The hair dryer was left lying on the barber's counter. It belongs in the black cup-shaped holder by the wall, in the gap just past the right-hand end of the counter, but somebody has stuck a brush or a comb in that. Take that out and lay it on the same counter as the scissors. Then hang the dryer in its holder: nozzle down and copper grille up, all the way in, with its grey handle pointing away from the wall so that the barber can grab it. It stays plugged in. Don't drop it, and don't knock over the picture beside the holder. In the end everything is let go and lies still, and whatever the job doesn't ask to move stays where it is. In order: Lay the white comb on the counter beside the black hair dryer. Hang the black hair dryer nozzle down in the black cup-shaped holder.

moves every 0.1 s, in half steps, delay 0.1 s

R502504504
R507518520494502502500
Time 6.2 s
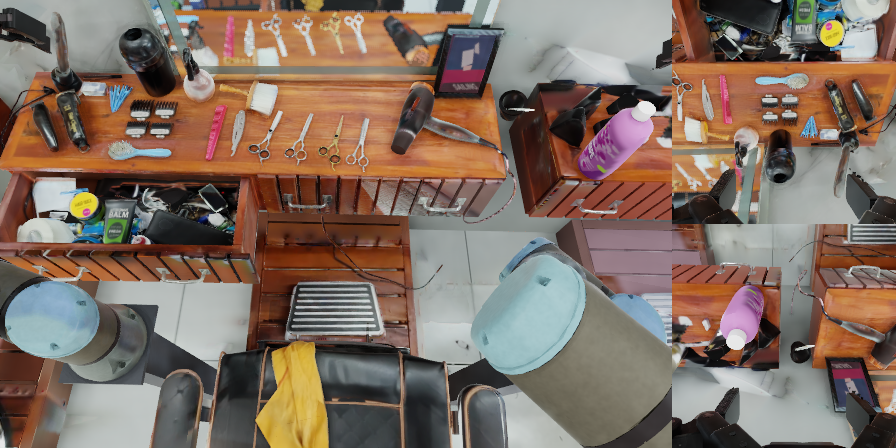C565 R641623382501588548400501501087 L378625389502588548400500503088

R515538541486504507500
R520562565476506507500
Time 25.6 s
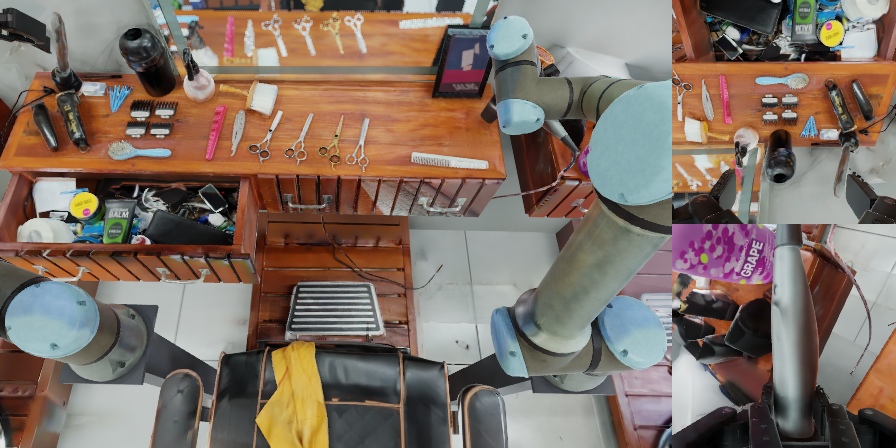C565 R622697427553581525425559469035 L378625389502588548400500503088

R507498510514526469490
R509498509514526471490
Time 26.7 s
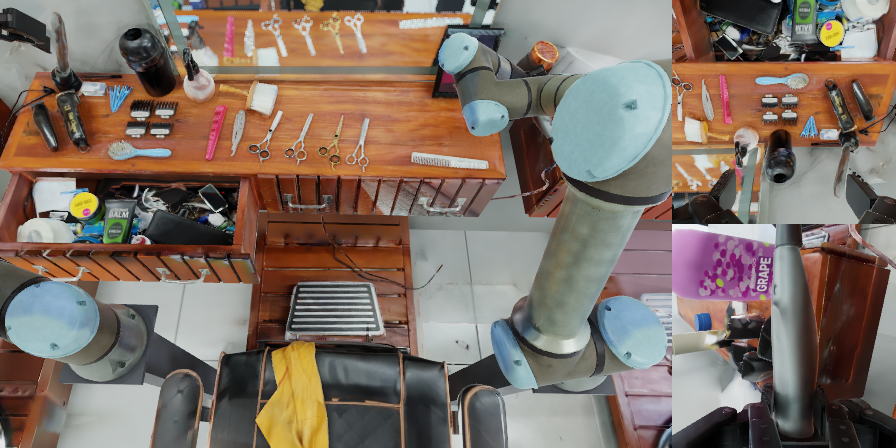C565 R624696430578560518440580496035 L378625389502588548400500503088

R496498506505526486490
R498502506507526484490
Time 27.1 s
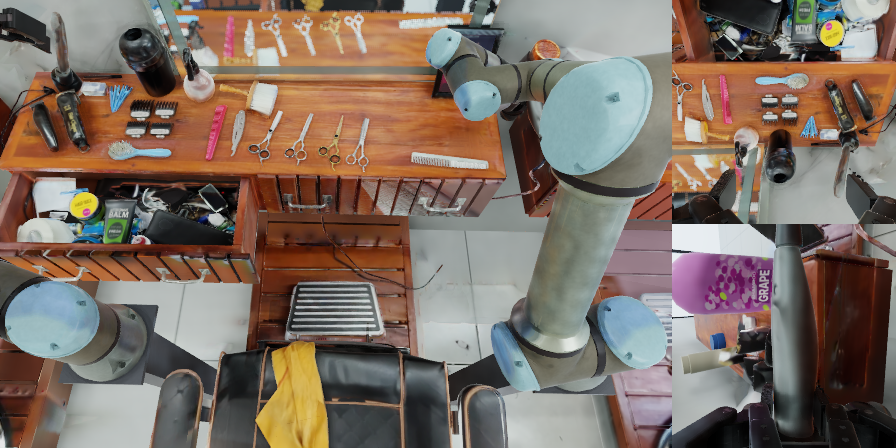C565 R624696431584554509445583506035 L378625389502588548400500503088

R507506514511514475490
R507504514513514475490
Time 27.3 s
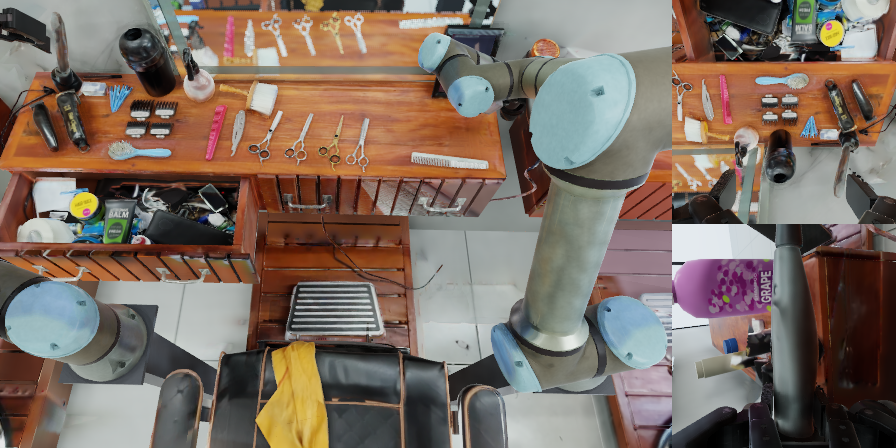C565 R624697432589546506453588513035 L378625389502588548400500503088

R507510512507510480490
R505516510505506486490
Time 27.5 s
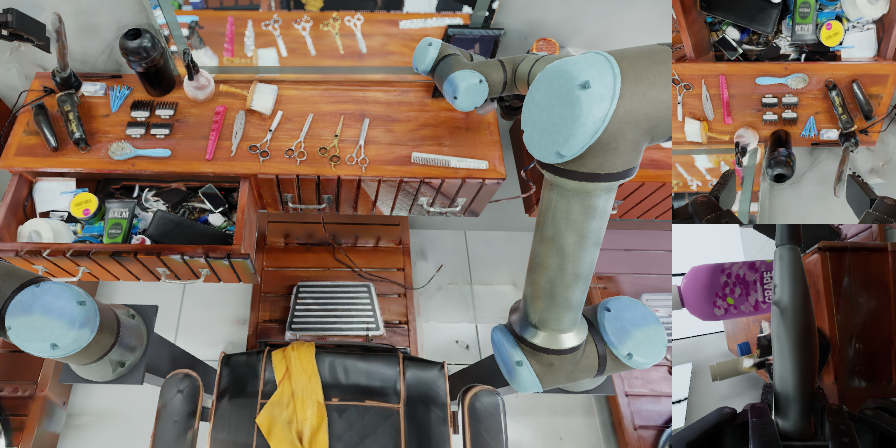C565 R625697433592539503461590518035 L378625389502588548400500503088

R504522506502502494490
R504522506
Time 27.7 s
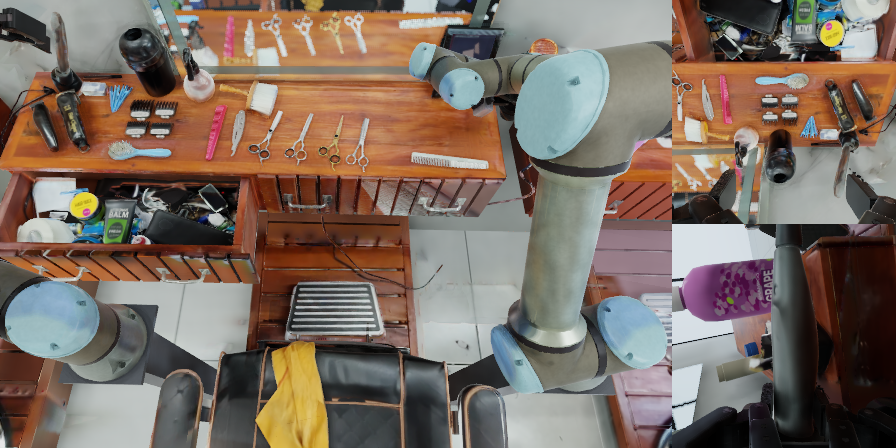C565 R625698434593536502465591520035 L378625389502588548400500503088

R504516502
R504514502
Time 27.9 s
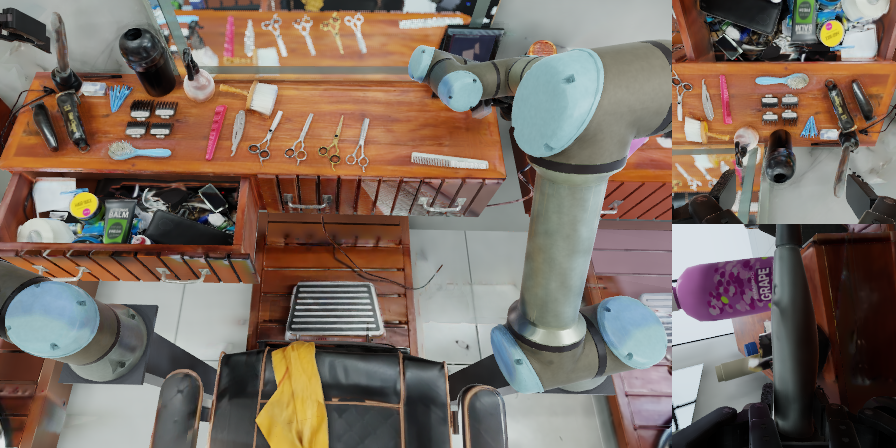C565 R625700434594535502465591520035 L378625389502588548400500503088

R502512500
R502514502
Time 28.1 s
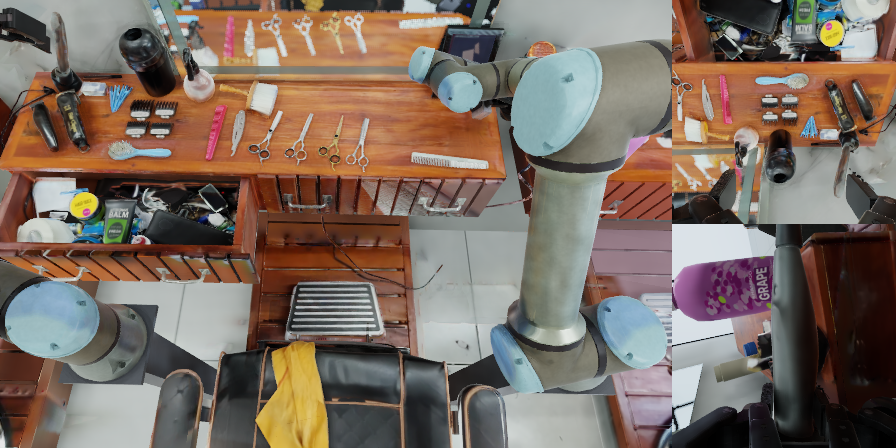C565 R626701435594535502465591520035 L378625389502588548400500503088

R502512500
R504512502
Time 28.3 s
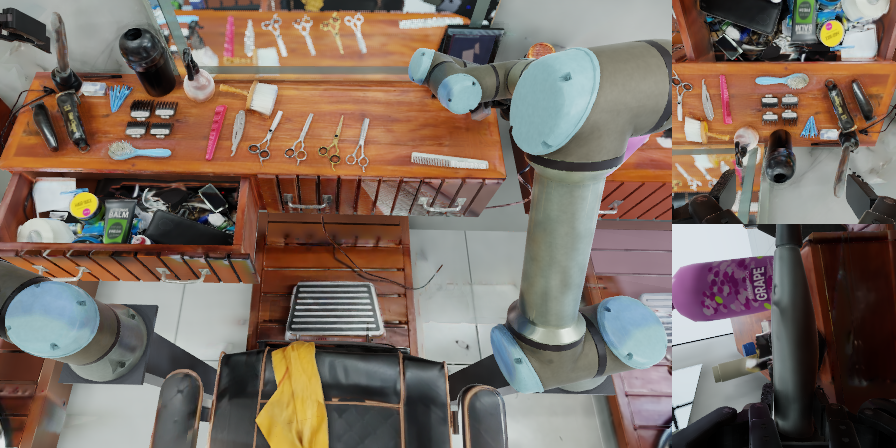C565 R626702435594535502465591520035 L378625389502588548400500503088

R504510502
R504512502
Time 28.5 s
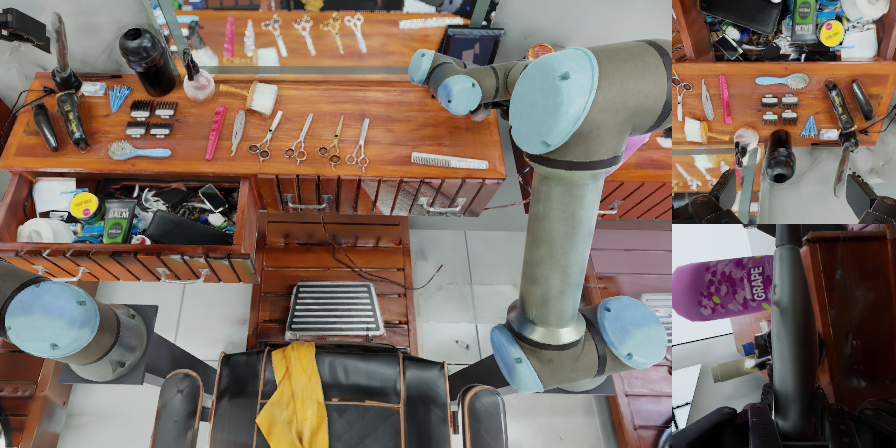C565 R626703435594535502465591520035 L378625389502588548400500503088

R502512500
R502516502
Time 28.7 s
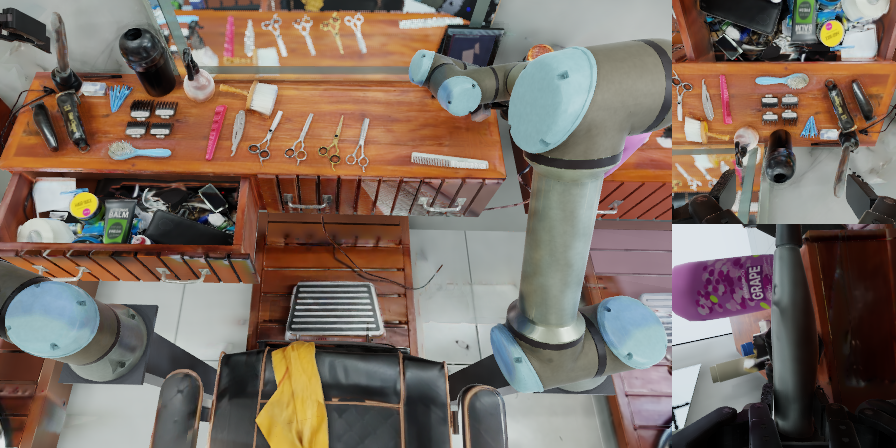C565 R626703435594535502465591520035 L378625389502588548400500503088

R504518502
R504522504
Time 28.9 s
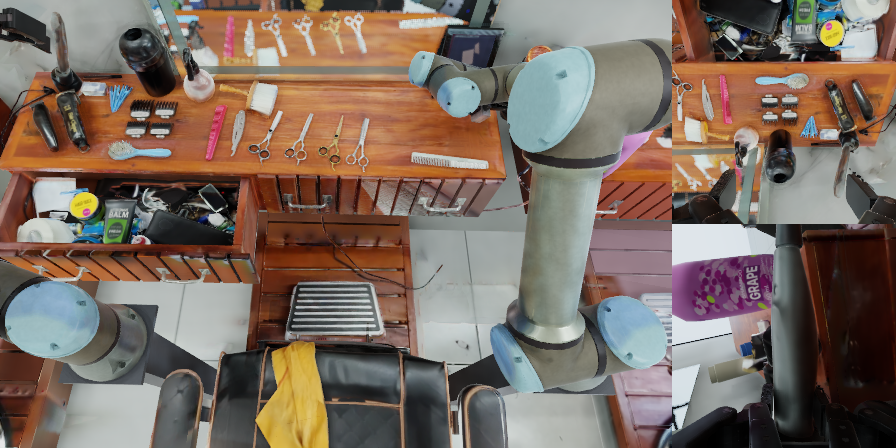C565 R626705435594535502465591520035 L378625389502588548400500503088

R506522504
R504524502
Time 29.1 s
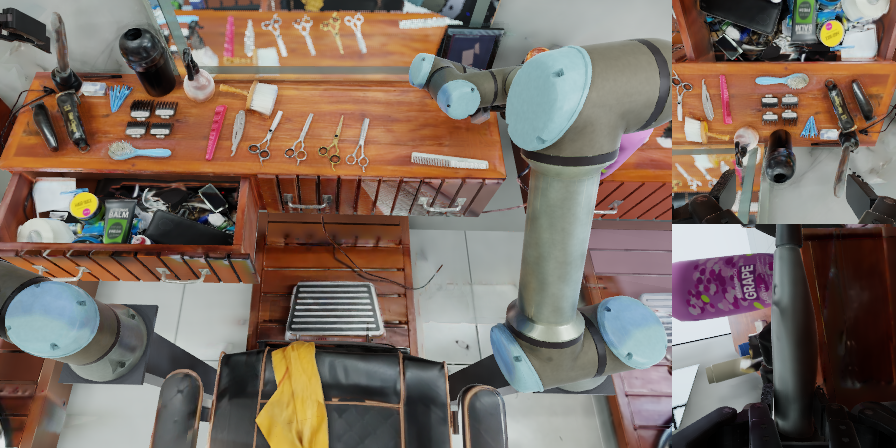C565 R627706435594535502465591520035 L378625389502588548400500503088

R506520504
R504520502
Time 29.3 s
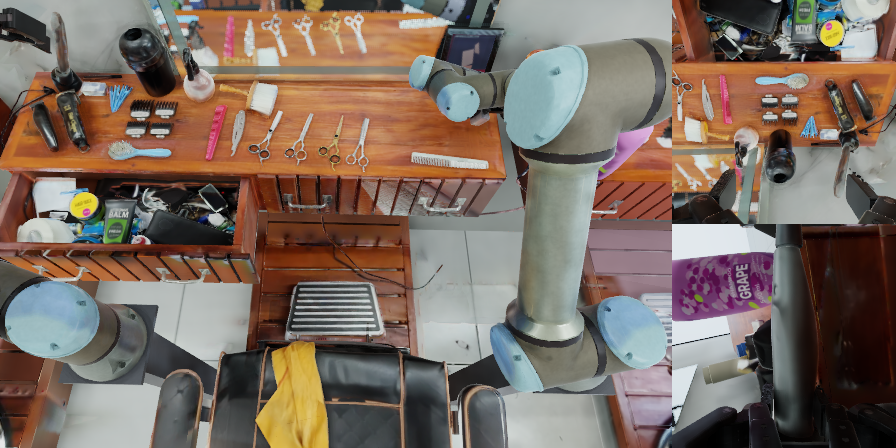C565 R627708436594535502465591520035 L378625389502588548400500503088

R504518502
R502518502
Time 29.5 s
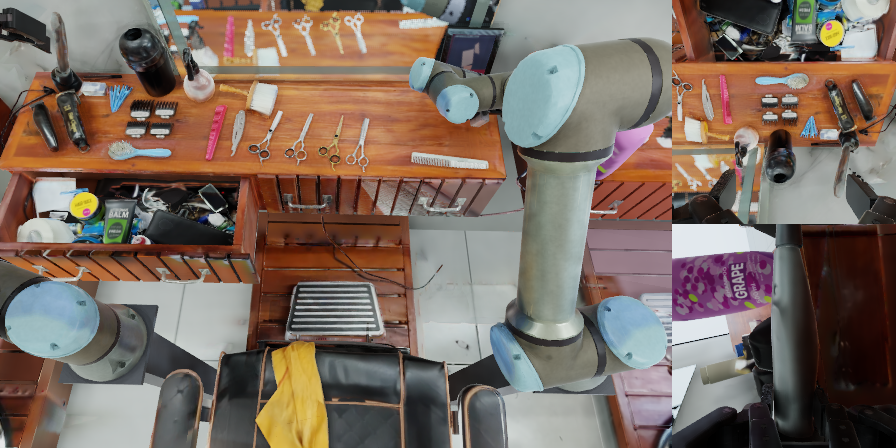C565 R627709436594535502465591520035 L378625389502588548400500503088

R504516502
R504514502
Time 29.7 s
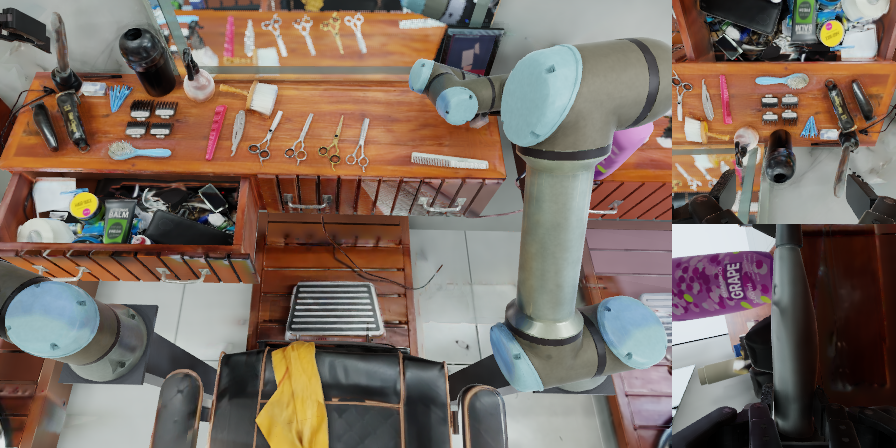C565 R628711436594535502465591520035 L378625389502588548400500503088

R504512502
R504512502
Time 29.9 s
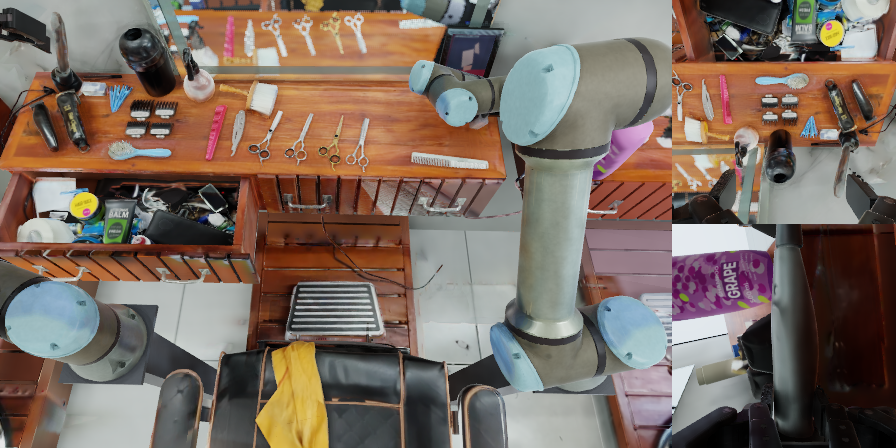C565 R628712437594535502465591520035 L378625389502588548400500503088

R504512502
R502510500
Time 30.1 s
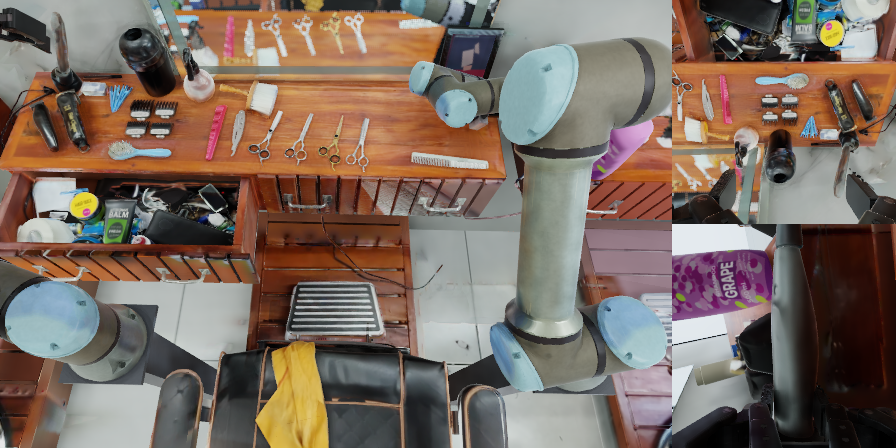C565 R628713437594535502465591520035 L378625389502588548400500503088

R502510500
R502508500
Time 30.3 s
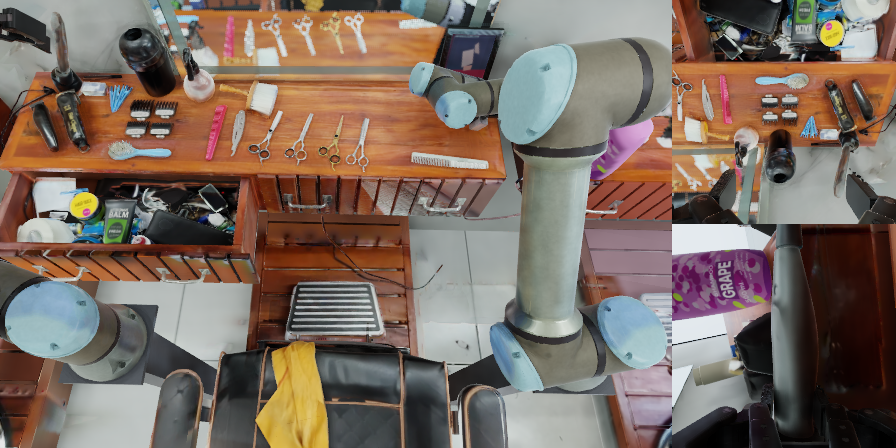C565 R628714437594535502465591520035 L378625389502588548400500503088

R502508502
R502508502
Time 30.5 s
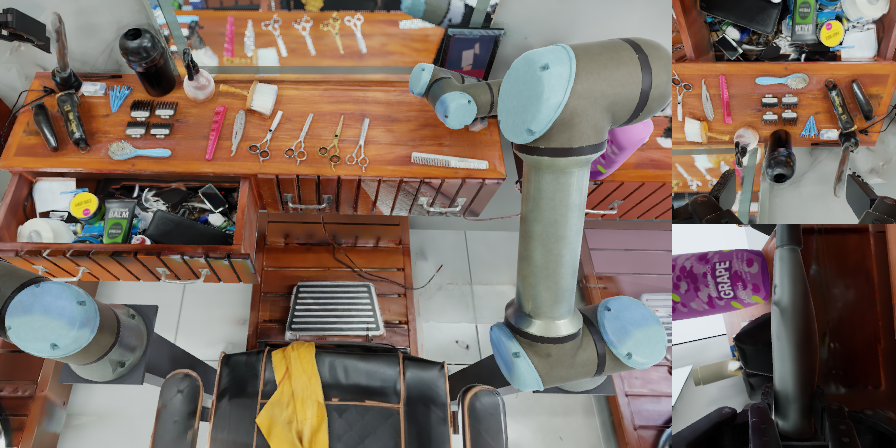C565 R628714437594535502465591520035 L378625389502588548400500503088

R502508502
R502508502
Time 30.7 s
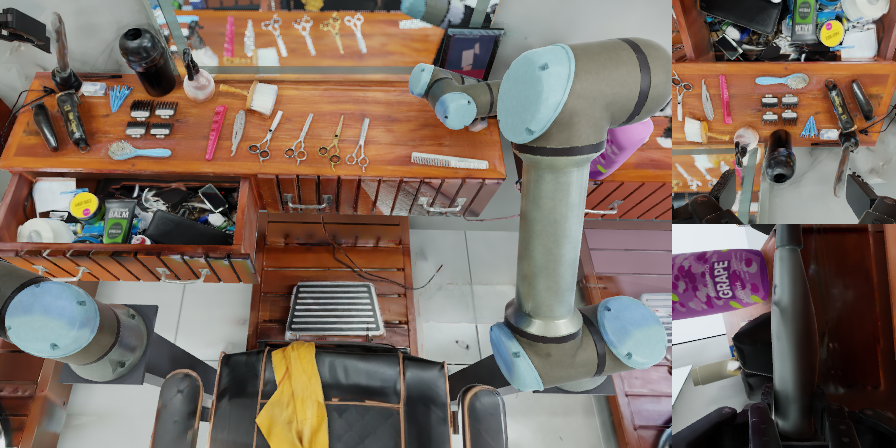C565 R628715437594535502465591520035 L378625389502588548400500503088

R502506502
R500500500
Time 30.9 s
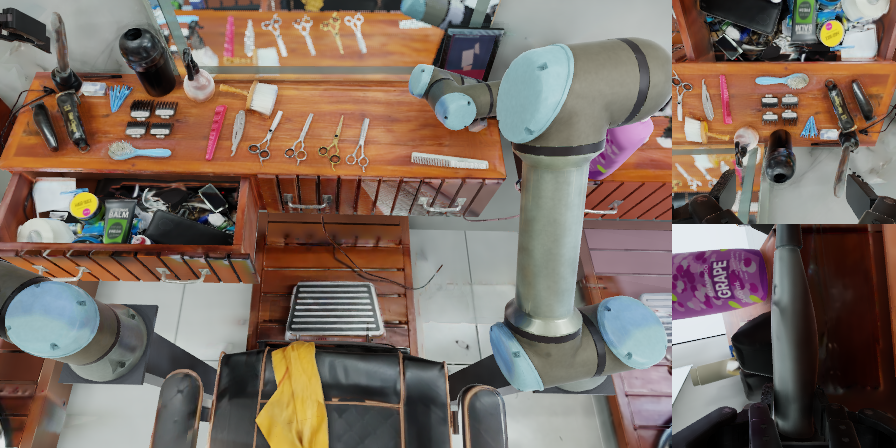C565 R628715437594535502465592520035 L378625389502588548400500503088

R500500500
hold
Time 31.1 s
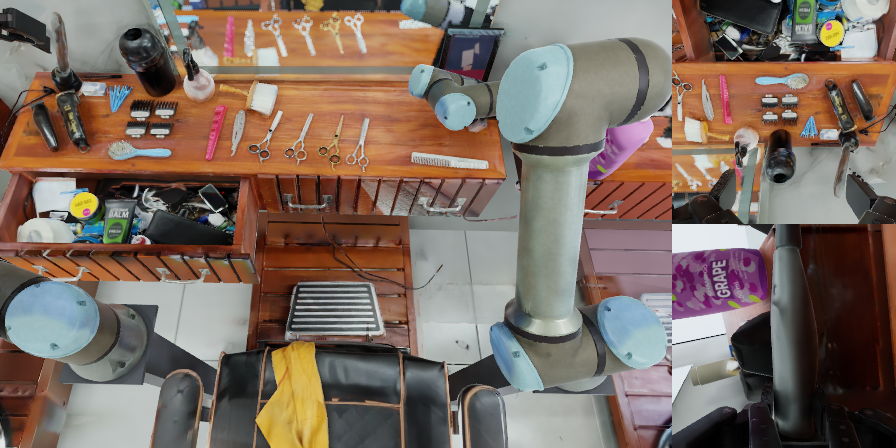C565 R628715437594535502465592520035 L378625389502588548400500503088

hold
hold
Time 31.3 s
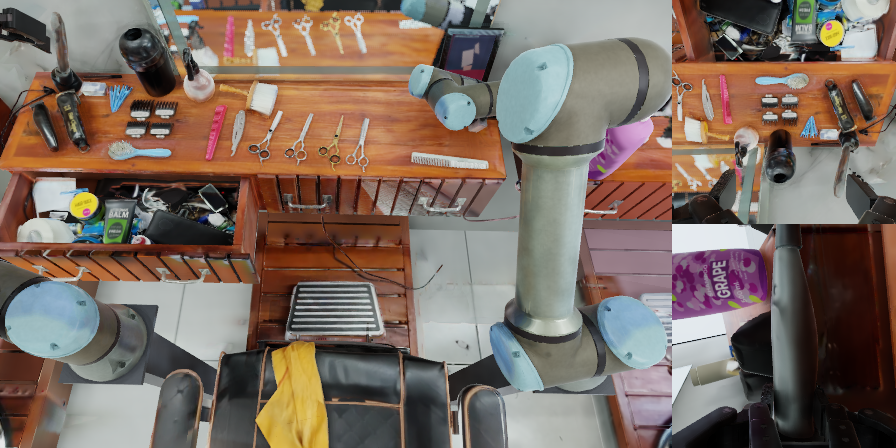C565 R628715437594535502465592520035 L378625389502588548400500503088

R500500500500500500517
R500500500500500500517
